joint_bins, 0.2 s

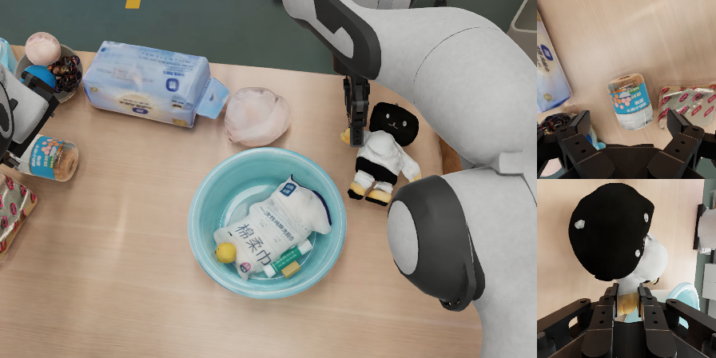R joints 13 53 9 -72 -2 78 58, 505 -55 88, -70 -19 -69, -69 -9 72, 19. L joints 28 -5 -1 -150 0 144 91, 386 443 151, 0 0 -100, -94 33 0, 85. Camera 142 27 1020, 27 5 -96, 18 -98 0

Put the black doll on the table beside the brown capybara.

129 135 127 136 128 124 130 0 128 128 128 128 128 128 128 255
